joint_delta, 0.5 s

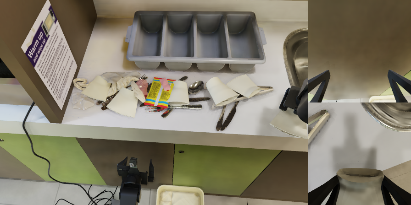R joints -135 45 115 -104 -118 -78 80, 429 -287 979, 24 -9 -97, -42 -91 -2, 62. L joints -14 -6 2 124 7 0 -41, 368 219 643, 93 -4 -37, -4 -100 0, 99. Camera -15 80 1650, 56 8 -83, 9 -100 -4

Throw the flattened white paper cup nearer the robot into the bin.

R491496507491497498505493 L503500500502500500495500
